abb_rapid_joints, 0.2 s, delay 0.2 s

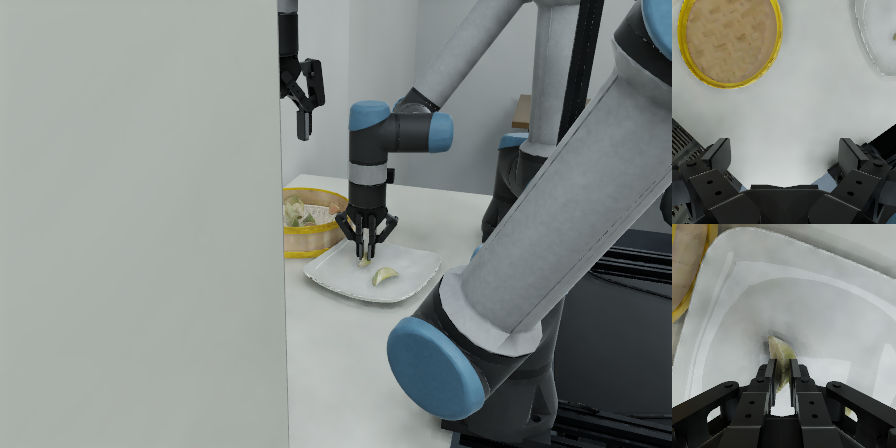R joints -160 -86 141 -144 -90 103, 290 -53 44, -1 0 -100, -99 -11 1, 10. L joints -204 -116 109 -82 -89 17, 327 304 365, -1 2 -100, -65 -76 -1, 85. Camera 25 957 557, 29 -87 -40, -95 -31 1
T_ROB_R: MoveAbsJ [-160.2,-85.9,140.5,-144.4,-90.0,103.5], vmax, fine, tool0;
T_ROB_R: g_MoveTo 10.2;
T_ROB_L: MoveAbsJ [-203.9,-116.1,109.1,-82.1,-89.2,16.5], vmax, fine, tool0;
T_ROB_L: g_MoveTo 84.9;

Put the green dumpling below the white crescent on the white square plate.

T_ROB_R: MoveAbsJ [-160.0,-85.4,140.6,-145.0,-90.0,103.7], vmax, fine, tool0;
T_ROB_R: g_MoveTo 0.0;
